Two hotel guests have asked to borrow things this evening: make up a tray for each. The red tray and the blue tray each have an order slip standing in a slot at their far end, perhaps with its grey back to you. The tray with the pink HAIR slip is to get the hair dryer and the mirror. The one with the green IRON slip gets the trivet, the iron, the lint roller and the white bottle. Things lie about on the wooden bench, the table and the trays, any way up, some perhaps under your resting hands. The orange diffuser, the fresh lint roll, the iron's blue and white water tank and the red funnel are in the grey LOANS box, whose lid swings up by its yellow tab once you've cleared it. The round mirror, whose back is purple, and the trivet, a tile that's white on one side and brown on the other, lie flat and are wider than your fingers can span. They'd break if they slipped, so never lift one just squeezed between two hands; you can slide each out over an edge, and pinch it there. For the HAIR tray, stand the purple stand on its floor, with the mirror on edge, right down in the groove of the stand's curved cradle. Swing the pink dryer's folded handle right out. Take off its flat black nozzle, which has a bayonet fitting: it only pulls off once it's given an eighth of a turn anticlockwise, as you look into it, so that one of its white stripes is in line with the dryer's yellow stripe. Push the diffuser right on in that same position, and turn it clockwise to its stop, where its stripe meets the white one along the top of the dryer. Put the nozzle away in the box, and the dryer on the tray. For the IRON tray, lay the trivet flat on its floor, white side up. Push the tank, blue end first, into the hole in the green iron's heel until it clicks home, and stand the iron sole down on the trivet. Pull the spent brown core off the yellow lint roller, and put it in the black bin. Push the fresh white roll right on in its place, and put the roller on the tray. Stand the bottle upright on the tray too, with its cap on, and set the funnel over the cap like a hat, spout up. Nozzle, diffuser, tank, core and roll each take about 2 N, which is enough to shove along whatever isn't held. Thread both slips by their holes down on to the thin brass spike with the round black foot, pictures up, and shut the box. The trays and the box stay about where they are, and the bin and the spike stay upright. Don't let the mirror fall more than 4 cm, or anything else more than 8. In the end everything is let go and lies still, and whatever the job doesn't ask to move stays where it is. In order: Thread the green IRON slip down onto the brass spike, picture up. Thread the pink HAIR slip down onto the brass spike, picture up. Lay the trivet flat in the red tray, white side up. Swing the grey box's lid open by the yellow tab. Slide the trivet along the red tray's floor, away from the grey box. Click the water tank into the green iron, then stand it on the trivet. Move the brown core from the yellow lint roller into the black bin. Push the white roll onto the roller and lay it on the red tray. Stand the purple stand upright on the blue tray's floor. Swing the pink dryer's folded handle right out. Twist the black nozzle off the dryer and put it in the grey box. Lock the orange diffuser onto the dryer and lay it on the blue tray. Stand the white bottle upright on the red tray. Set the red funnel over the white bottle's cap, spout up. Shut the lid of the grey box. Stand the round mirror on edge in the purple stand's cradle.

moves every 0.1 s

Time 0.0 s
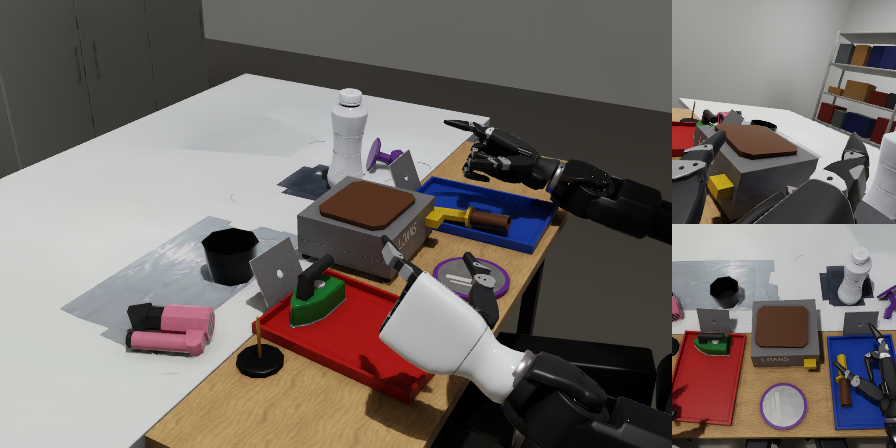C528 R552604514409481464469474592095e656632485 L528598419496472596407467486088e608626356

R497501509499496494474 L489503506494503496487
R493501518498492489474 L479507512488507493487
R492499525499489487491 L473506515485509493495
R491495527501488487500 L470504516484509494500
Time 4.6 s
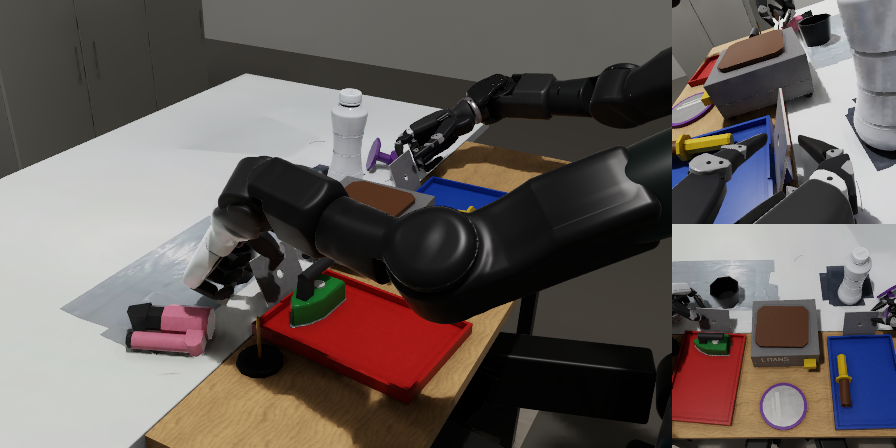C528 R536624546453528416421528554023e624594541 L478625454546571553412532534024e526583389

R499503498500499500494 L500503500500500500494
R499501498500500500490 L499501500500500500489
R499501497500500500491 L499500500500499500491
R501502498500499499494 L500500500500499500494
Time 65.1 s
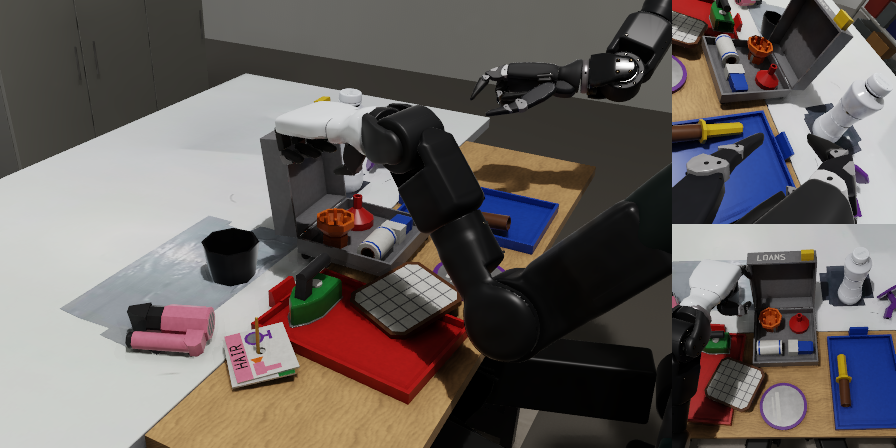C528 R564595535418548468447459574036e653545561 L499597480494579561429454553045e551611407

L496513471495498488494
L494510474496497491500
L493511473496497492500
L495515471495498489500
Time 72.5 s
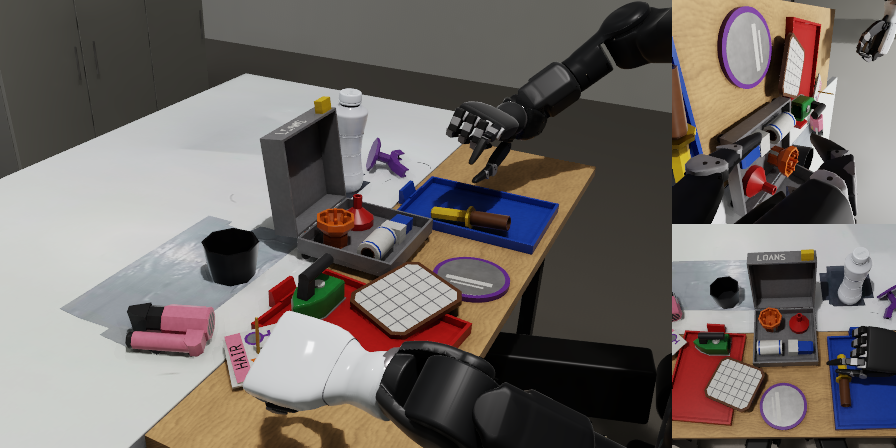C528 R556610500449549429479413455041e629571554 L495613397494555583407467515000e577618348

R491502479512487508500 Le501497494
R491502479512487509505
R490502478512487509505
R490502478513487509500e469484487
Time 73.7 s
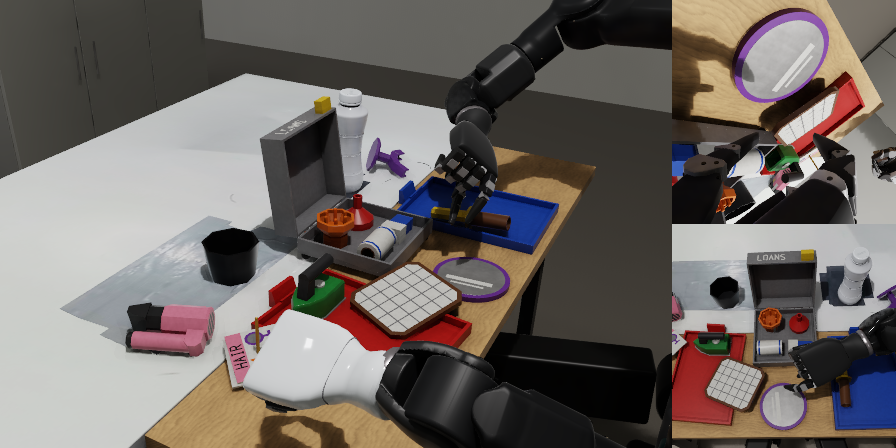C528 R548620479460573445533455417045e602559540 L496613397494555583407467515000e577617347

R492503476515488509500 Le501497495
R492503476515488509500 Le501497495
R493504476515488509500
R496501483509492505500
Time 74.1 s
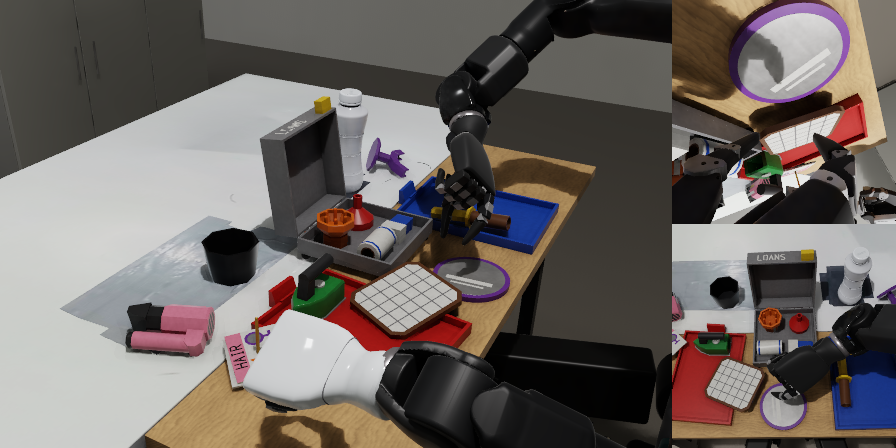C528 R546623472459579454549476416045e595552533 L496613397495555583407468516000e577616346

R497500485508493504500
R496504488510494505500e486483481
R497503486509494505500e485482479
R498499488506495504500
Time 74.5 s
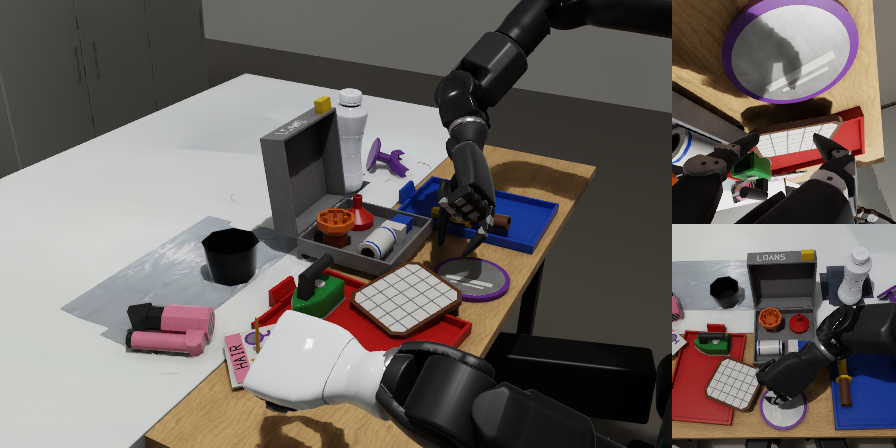C528 R545625468457581460555489417045e590548528 L496614397495555583407468516000e577616346

R498499490505495503500
R498501492505496503500
R498502492506496503500
R498502491506496503500
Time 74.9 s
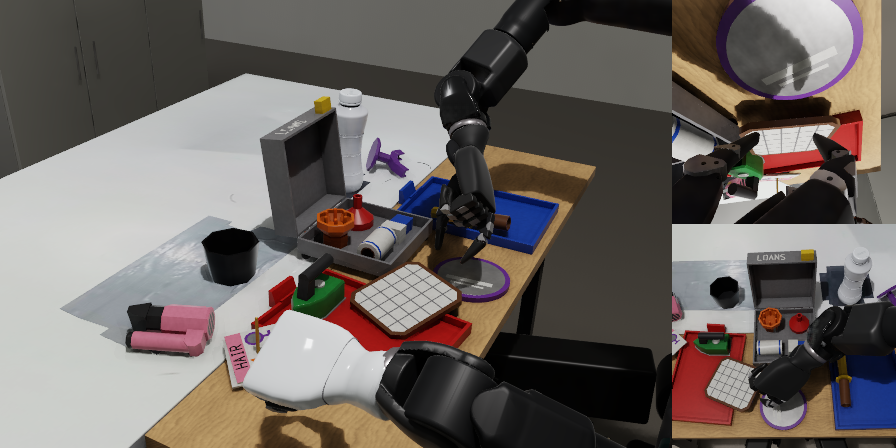C528 R544625465455582464559497419045e588546524 L496613397494555583407468515000e577616346

R498503491506495503500
R500502493505496502500
R500501496503498501500e495492490
Re497493493
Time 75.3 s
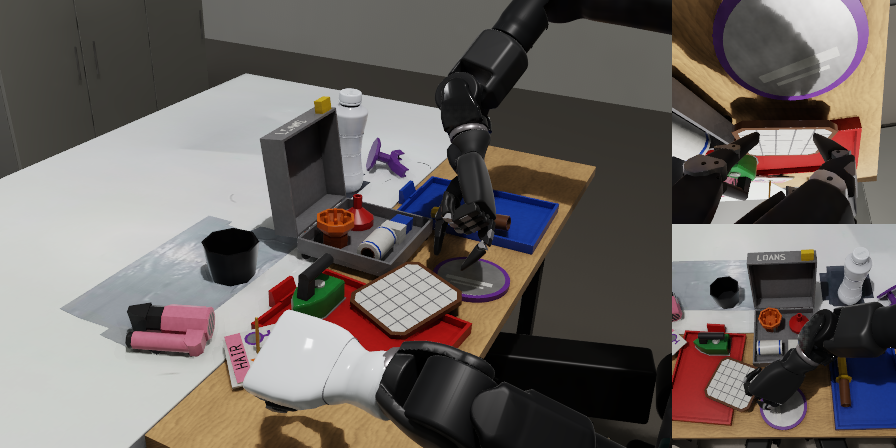C528 R543626464454582466562503422045e586544521 L496613397495555583407468515000e577616346

hold
R500498499
hold
hold
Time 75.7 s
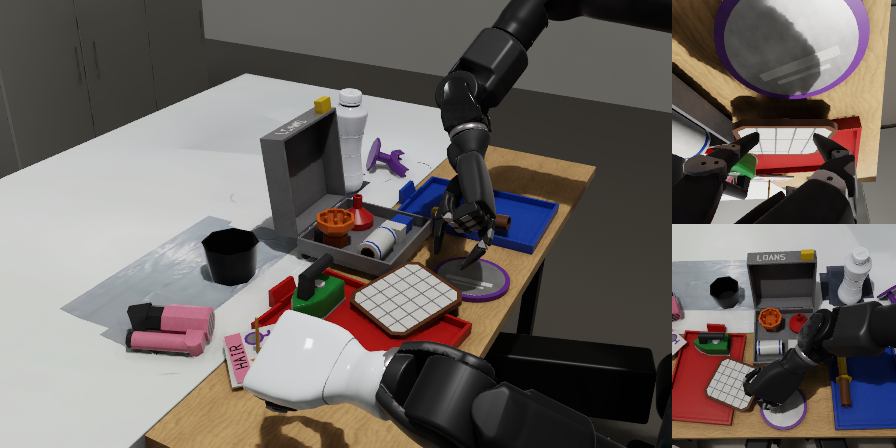C528 R543626464454582467562503422045e585543521 L496613397495555583407468515000e577616346

hold
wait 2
R500509499 L500499500500500501537
R499518499 L500499500499500501537
R499519499 L500499499499500500521
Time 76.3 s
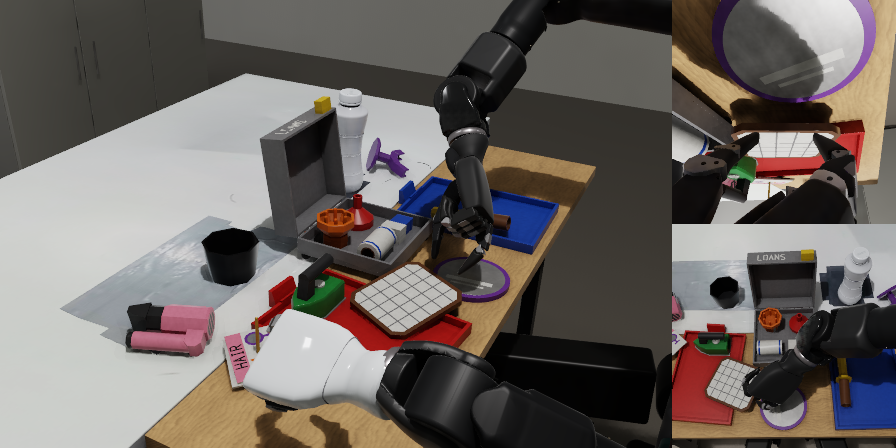C528 R543629463454582467562504422045e585545520 L495613397494555583407467515030e577616346

R502519499 L500499499499500500505
R497511495 L499500514495503498500
R493505492499501499500 L499500530491506497500
R494502492 L499497530492506499500
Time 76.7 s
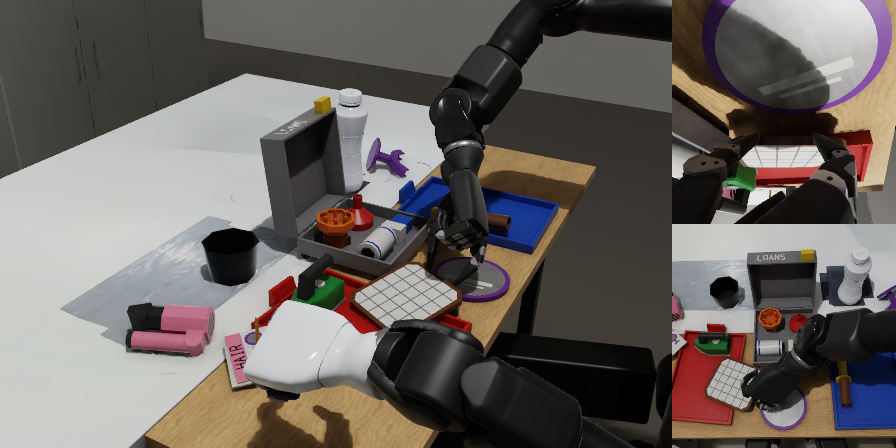C528 R541632462453582467562504421045e584549517 L496614402500561579406472521031e573615347

R496503492500498499500 L497495531493506499500
R495503491500496499500 L497498534491506498500
R494503490500495500500 L497497539491506498500
R494504490500496500500 L497495541491507498500
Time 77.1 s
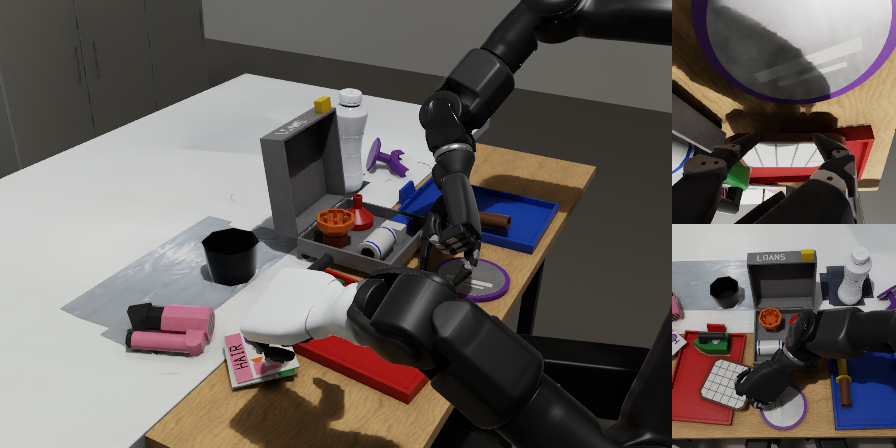C528 R538632459455582465565503424045e582550513 L496615415508571570407480531032e564613352

R494504490500496499500 L496496542491507498500
R494504490500496499500 L496495541491507499500
R493505490500496500500 L496495541491507498500
R494505490500496500500 L496496541491507497500
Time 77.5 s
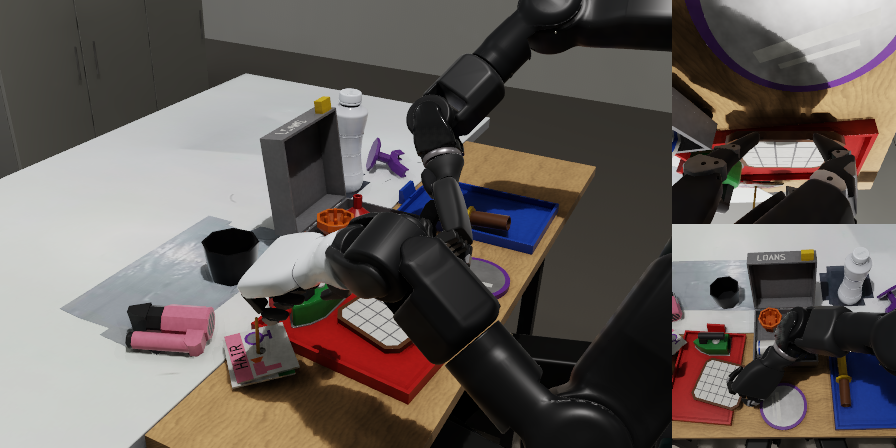C528 R535633456457582462569503428045e580553508 L495616429517579558409489541032e552609361

R495505490501497499500 L496495541492507498500
R495504489 L496495542492507498500
R495504488 L497496543491506498500
R496504488499499499500 L497496543491506498500
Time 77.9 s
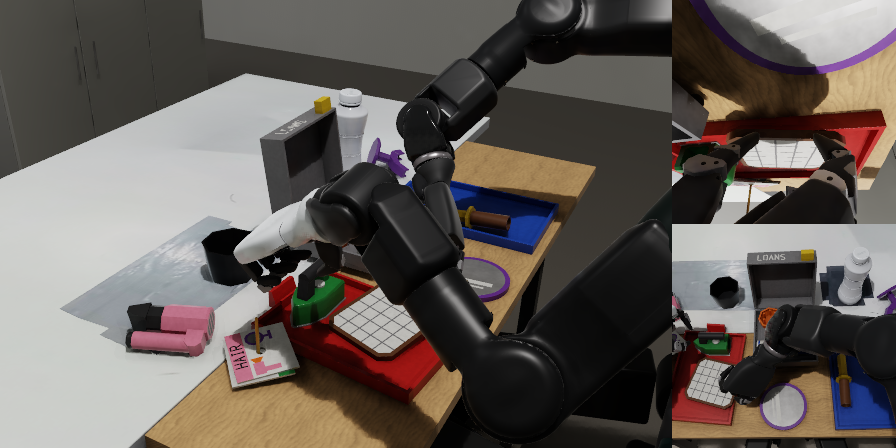C528 R532633453457582462571504429045e578555503 L494617442524586546413499549032e542605372

R496504487 L499494529496505499500
R496504486 L499494513
R497504486 L499497503
R498504486
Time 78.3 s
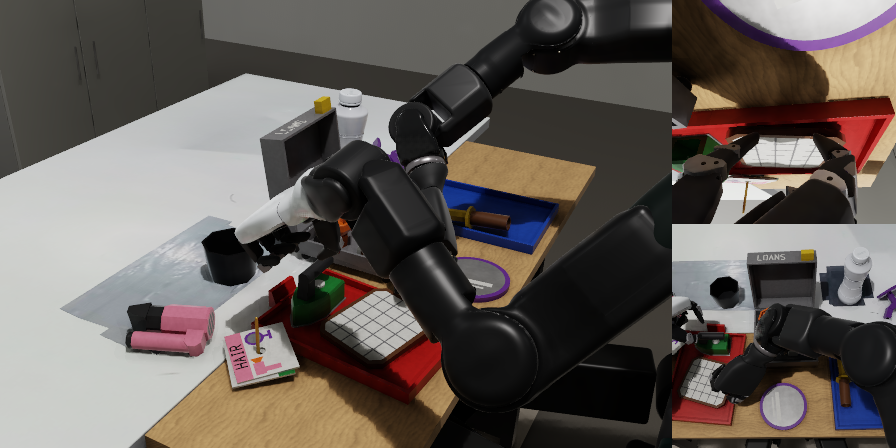C528 R529633449457582461571504430045e577557499 L494615448526586543414500551032e539602378

R502494493
R505485499
R503485505
R498483509
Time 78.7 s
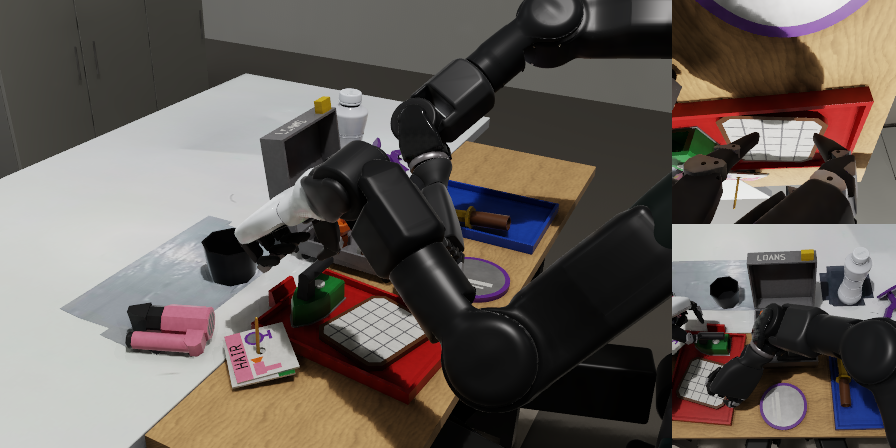C528 R531630447459582460572502430045e577554499 L494615448526586543414500552032e539602378

R499485510
R500486509
R499488508e501484504
R499490507e501485502
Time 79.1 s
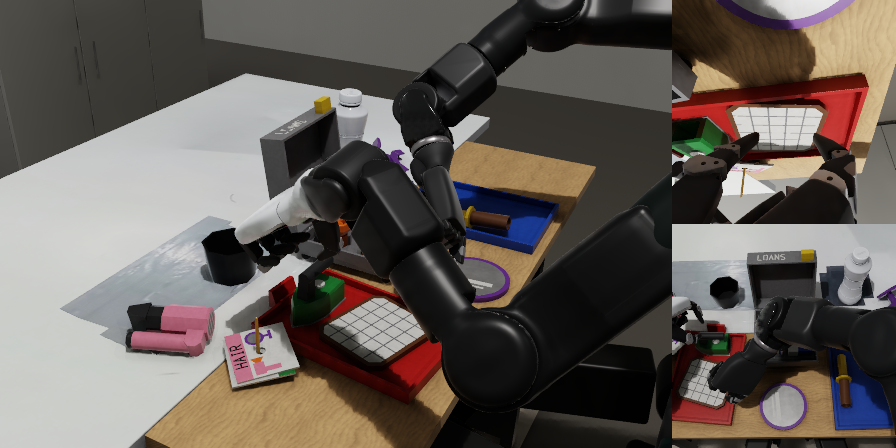C528 R532625449459582460571501430045e577549502 L494615448526586543414500552032e539602378

R500491507
R499491505
R499491505
R499493505
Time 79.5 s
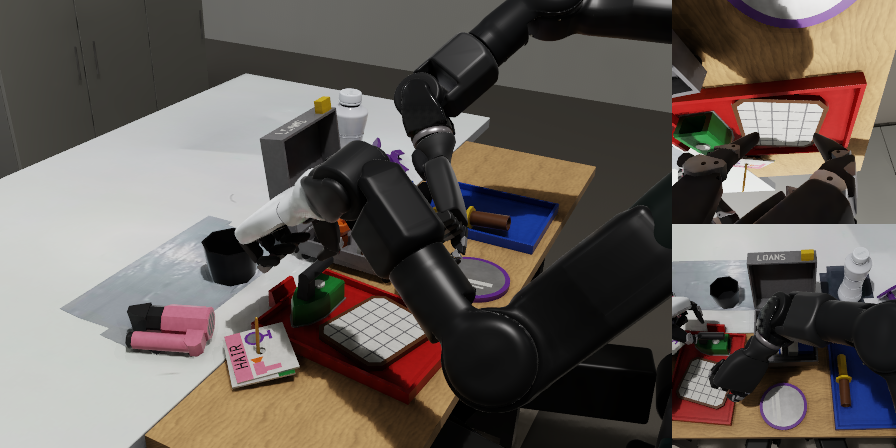C528 R532622451459582461571502430045e578546502 L494615448526586543414500552032e539602378

R499495504
R498498503
R499499502
hold
R499499501
R498499501
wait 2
L502510503
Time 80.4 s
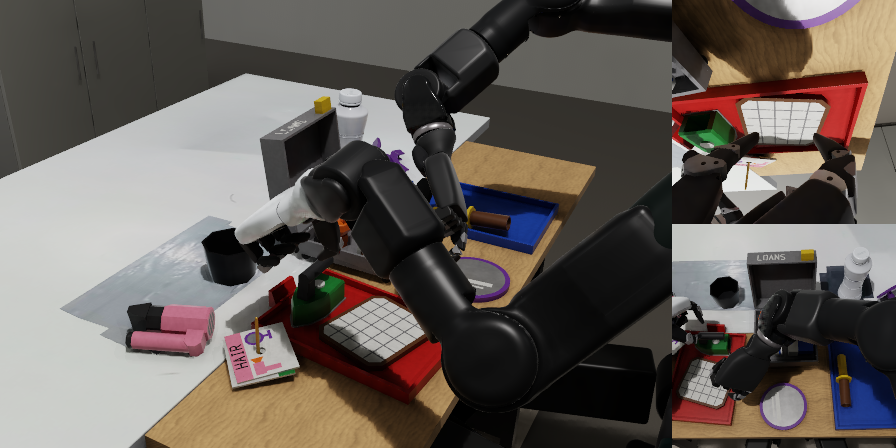C528 R532622451459582461571502430045e578545503 L494616448526586543414500552032e540603378

L503520505500499500500
L504524506
L506525506
L504517505
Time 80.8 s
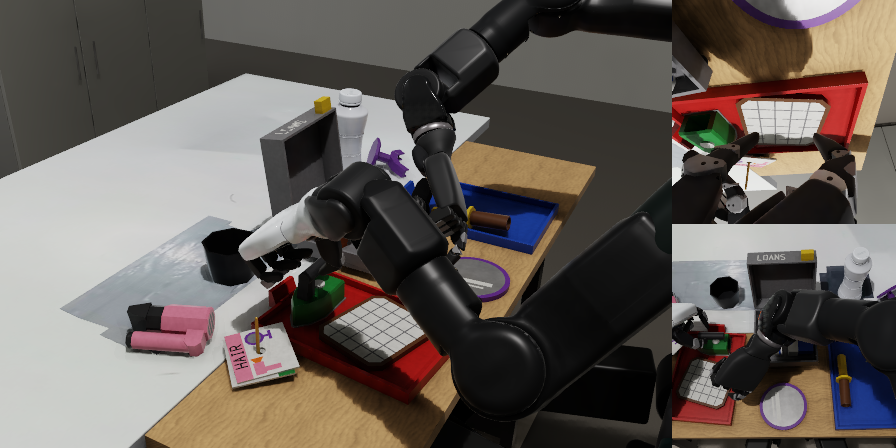C528 R532622451459582461571502430045e578545503 L495623450526586543414500551032e542606379

L503512503
L501506502500500500494
L501503501500500500494
L500500501500500500488
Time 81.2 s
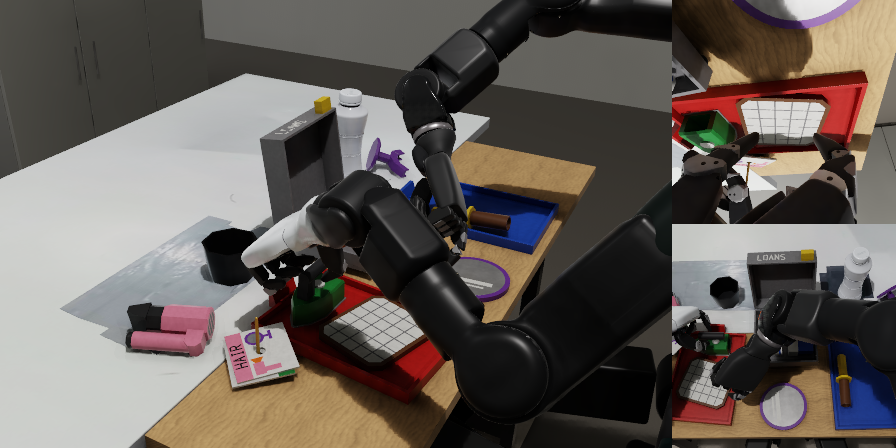C528 R532622451459582461571502430045e578545503 L495625450526586543414501551028e543607380

L500500501500500500488
L500500501500500501488
L500500501500500501491
L500500501500500500493
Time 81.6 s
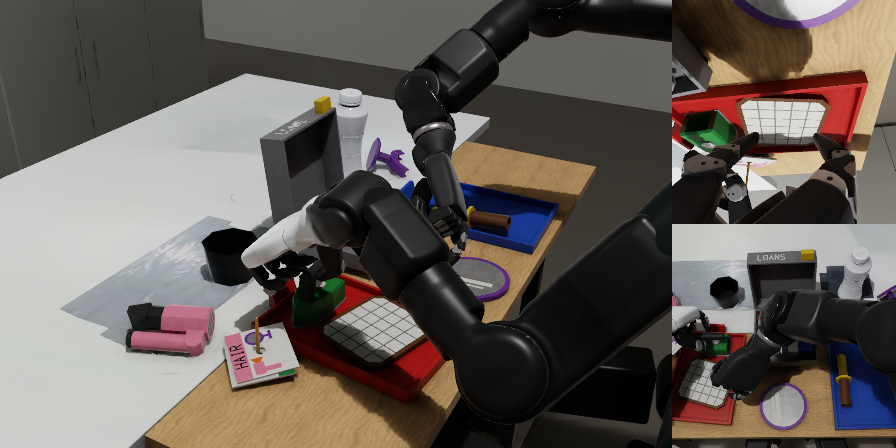C528 R532622451459582461571502430045e578545503 L495625450526586543414501551015e543607380

L500500501500500500495
L500500501500500500495
R499499504498506496500 L500496501500500500504
R499498509496513492500 L499492500
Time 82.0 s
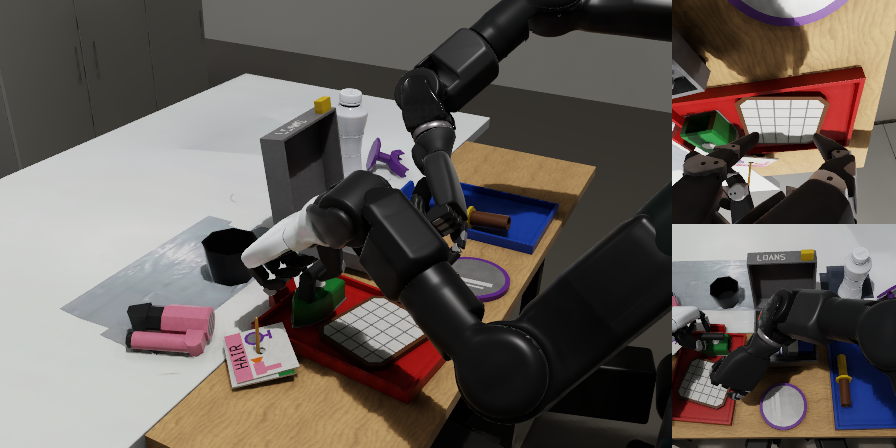C528 R532621452460583461568498426045e578545504 L495625450526586543414501551015e543607380

R498498514495517490500 L499482500
R498499516495517489500 L499471500e492492505
R499500516495516489500 L500469500508499498500e497497501
R498500516495517490500e504498510 L501472499515498496500
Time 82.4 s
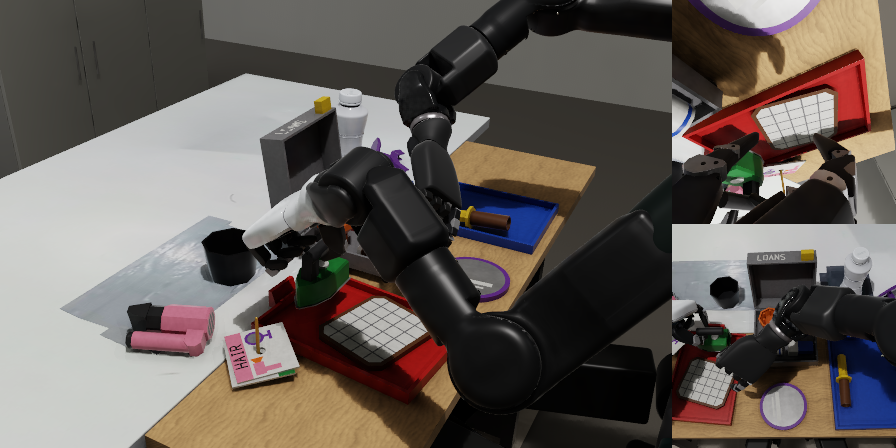C528 R531619456464585463547482413045e580546509 L496616451529583547414501551015e542606381

R498500518496518490500e504495510 L503485495518497493500
R499501520498516490500 L504493493518496491500
R499498518497516490500 L506498492518496491500
R499499519497517490500 L508499494518497491500
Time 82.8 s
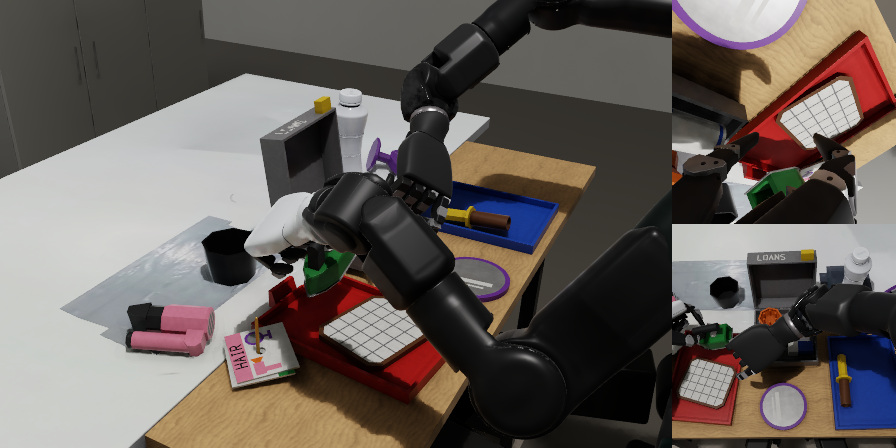C528 R529619462467588467522473406045e582545513 L498612449535565567412498547015e547610378

R499499519497517490500e504491508 L510499493518497491500
R500500519497517490500e503489506 L510499493518496491500
R500501519499516491500 L512499494518495491500
R498497517498517491500 L515499494519495491500e528519496
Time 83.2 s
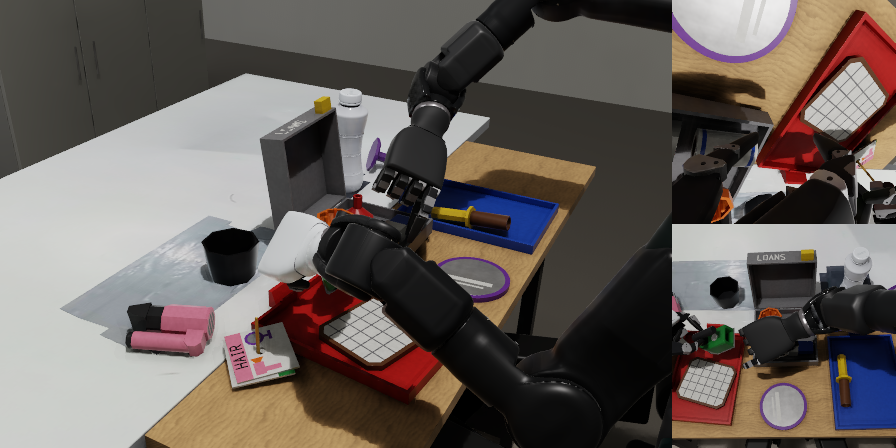C528 R529619468472591469493466406045e583543516 L503611448538541583409498542015e556617378

R500498518498517490500 L518499494519496491500e531519497
R500498517498517490500e505490507 L520501492517495490500
R500498515497516491500e504490506 L523499494517496490500
R500498515499516491500 L527497496518496489500
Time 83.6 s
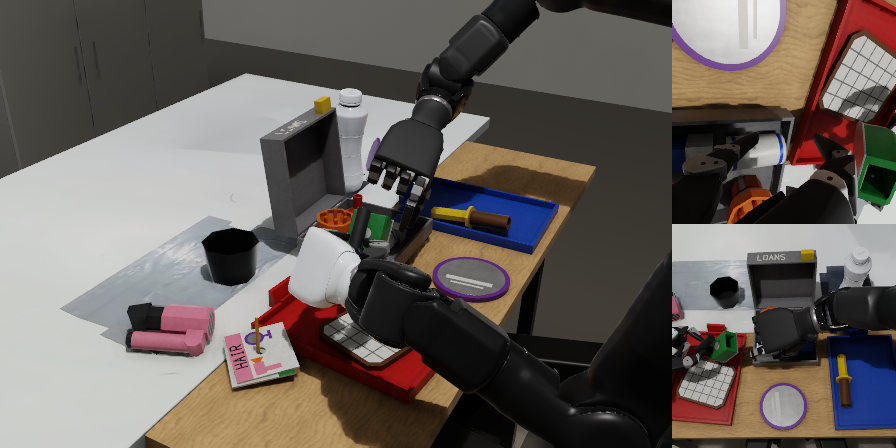C528 R528618474478593471466464413045e585540520 L511609446537515592407500538015e568624378

R499498514499516490500 L529497496517497487500
R499498513498516490500 L531498497516498486500
R499499512498516490500 L531497498515498485500
R501500511498516490500 L531496499515498484500
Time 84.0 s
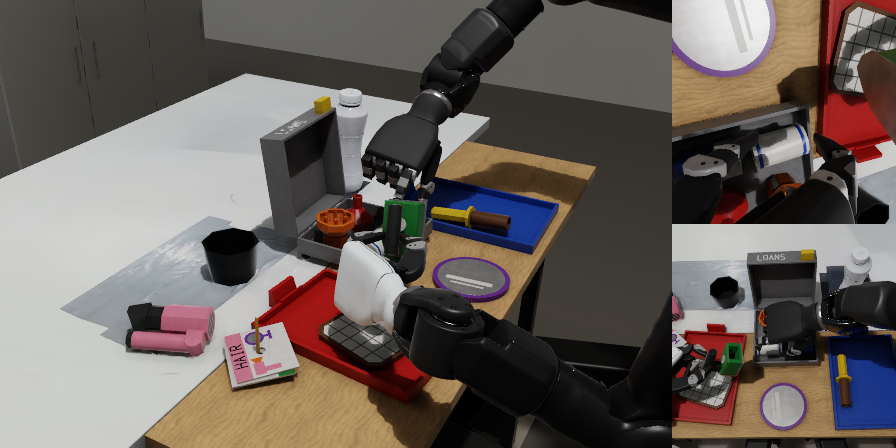C528 R527618478485595471441468426045e587538522 L522608446535488593407510536015e583630381

R500499510498516490500e507498511 L529495500514497485500
R499499510499517490500e507500512 L527495500514496484500
R497499509497518491500 L525495500514495485500
R500502509497517490500 L526507498507496486500e527497458
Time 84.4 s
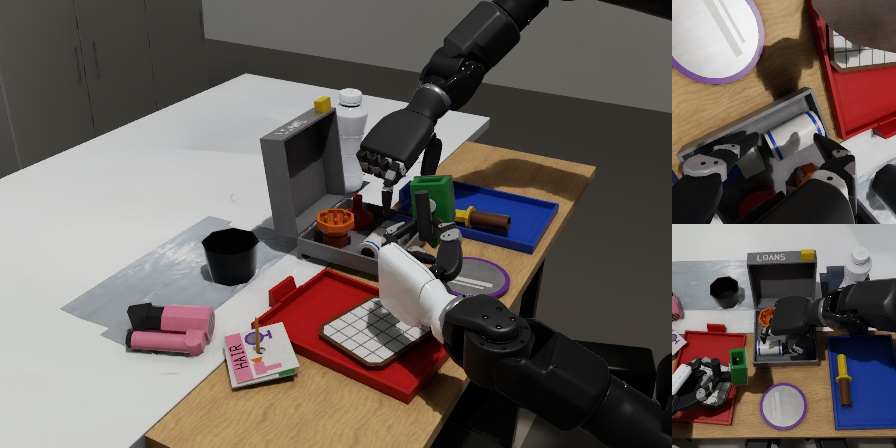C528 R526617482491595472421476444045e589537525 L531604447523462590408522533015e595631376

R501503509498516490500 L521503497510493486500e535499485
R500502508498516490500 L521498499512492488500
R499501507498517491496e505503508 L518495499513490489500
R498501507499517491500e505504509 L516494499515489490500e542499514
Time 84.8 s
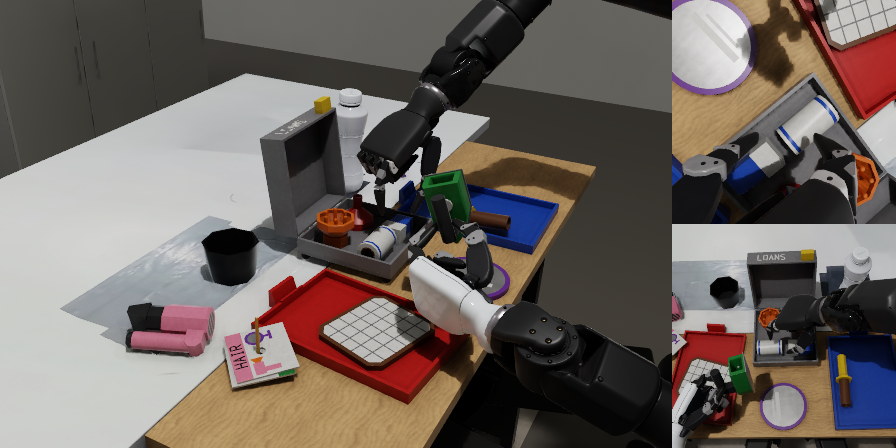C528 R525618485497595470407486465045e590537526 L538603446505446584409533526015e609631376

R499502508497517491500 L514494499515487491500e540496512
R501506510497517491500 L514496499514488491500
R501506509498518491500 L510497500509493494500
R500504508498518491500 L504498499504497497500e504498492
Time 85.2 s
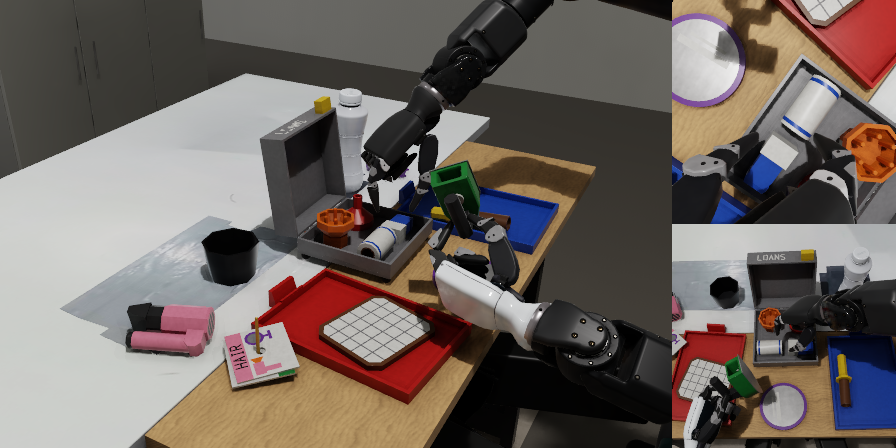C528 R525619489501594466400497491045e591537528 L542602447487435575410539519015e622630381

R500504508498517491500 L501498499e492500481
R500504508498517492500 L502498499
R499504508498516493500 L501498499
R500504507498513494500 L500497498
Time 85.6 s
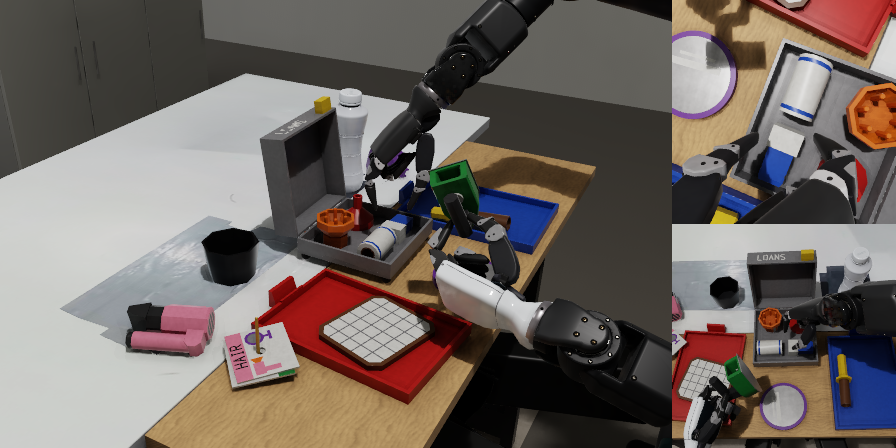C528 R525620493502593463401508515045e591537528 L542602446487435575410539518015e620630376

R500504505499511495500 Le491500485
R500504506499511495500e495494492 Le489500483
R500504506498511495500e494492489
R498503506500510496500
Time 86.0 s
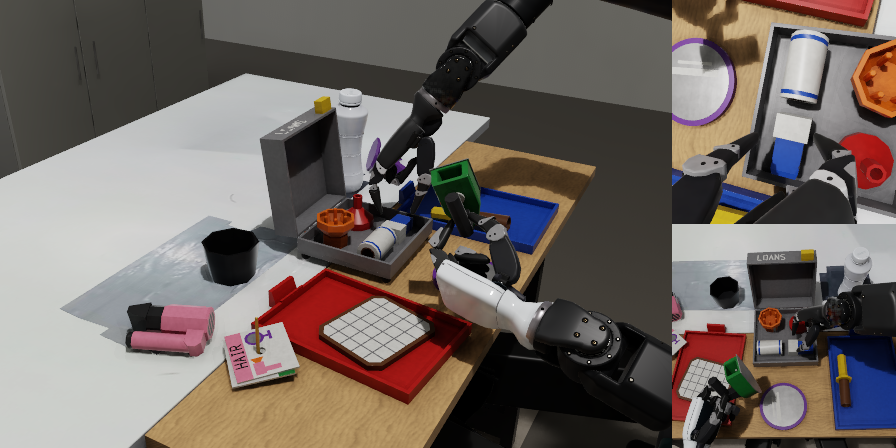C528 R526624496504591459407518531045e590537526 L542602446488435575410539519015e618630373

R495498502500506499500
R497499500 Le493499490
R498499499e497496494 Le493499490
Re497496494
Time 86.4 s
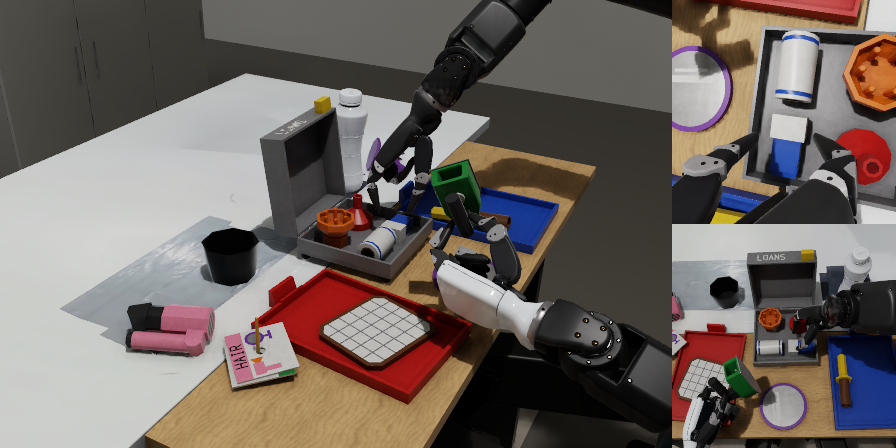C528 R526623496503591458408519535045e589536525 L542602446487435575410539519015e617629371

R498498499
R497498498
R499499500
hold
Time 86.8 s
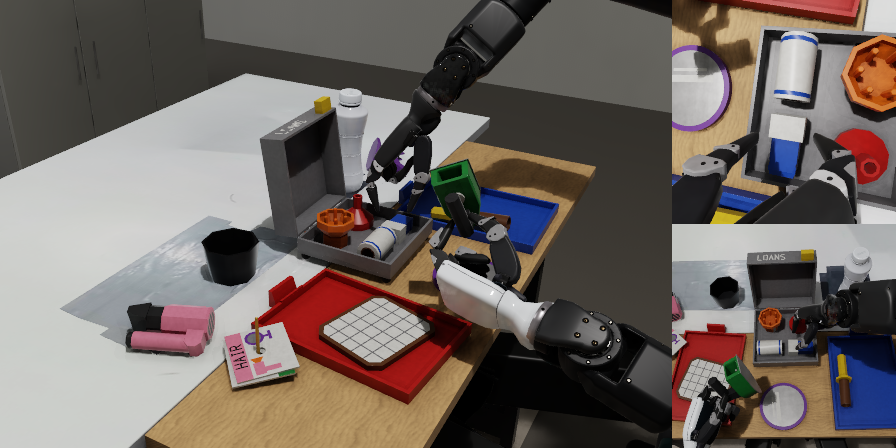C528 R525623496503591459408518535045e589535524 L542602446487435575410539519015e617629371

hold
hold
hold
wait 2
R500510498
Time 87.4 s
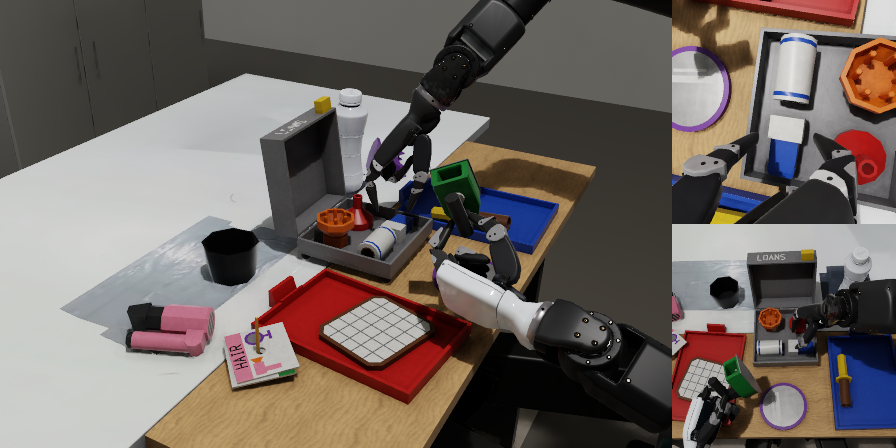C528 R525623496502591459408517534045e589535524 L542602446487435575410539519015e616629371

R499519497
R501524495
R504526494e491513488
R504520495e492507487
